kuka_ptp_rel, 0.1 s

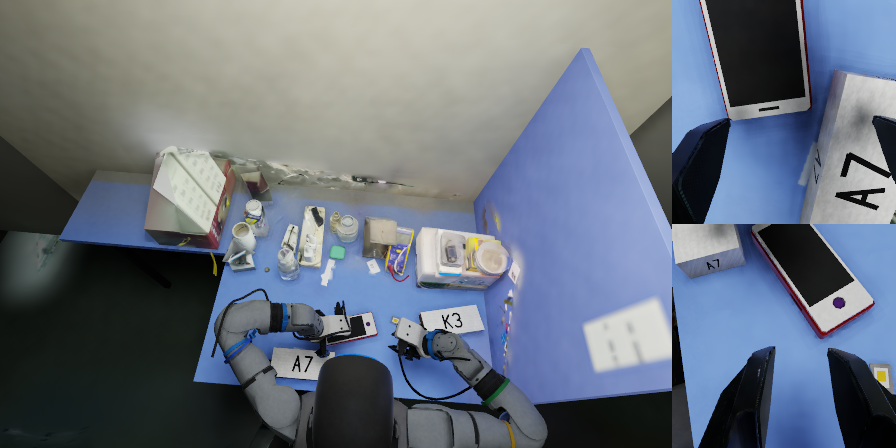R joints -10 -77 17 -39 48 34 38, 190 -109 114, 17 67 -73, 96 -29 -4, 29. L joints -93 61 -96 -32 -86 59 -1, 194 72 73, 1 -24 -97, -99 -17 3, 81. Camera 6 42 1026, 50 2 -87, 8 -100 2

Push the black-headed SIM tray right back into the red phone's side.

R: PTP_REL {A1 1.50, A2 -0.77, A3 -1.41, A4 1.00, A5 0.31, A6 -1.33, A7 0.51}
R: GRIP(30.0)
L: PTP_REL {A1 -0.22, A2 -2.77, A3 0.20, A4 2.19, A5 -2.46, A6 0.80, A7 2.23}
L: GRIP(81.7)
